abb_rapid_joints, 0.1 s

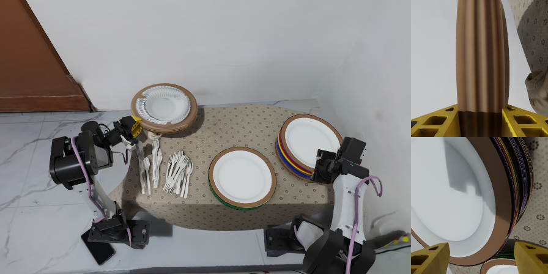R joints -24 58 44 -47 -10 78, 239 -383 145, 51 -3 -86, -85 16 -51, 54. L joints 20 104 30 63 66 99, 381 288 138, 69 -72 -8, -7 4 -100, 29. Camera -159 19 965, 51 1 -86, 5 -100 2
T_ROB_R: MoveAbsJ [-23.9,58.1,43.9,-46.7,-10.5,78.4], vmax, fine, tool0;
T_ROB_R: g_MoveTo 54.2;
T_ROB_L: MoveAbsJ [19.7,104.2,30.3,62.7,65.6,99.2], vmax, fine, tool0;
T_ROB_L: g_MoveTo 29.3;

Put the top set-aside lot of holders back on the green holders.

T_ROB_R: MoveAbsJ [-22.0,59.3,38.1,-40.2,-8.7,81.7], vmax, fine, tool0;
T_ROB_R: g_MoveTo 55.1;
T_ROB_L: g_MoveTo 0.0;
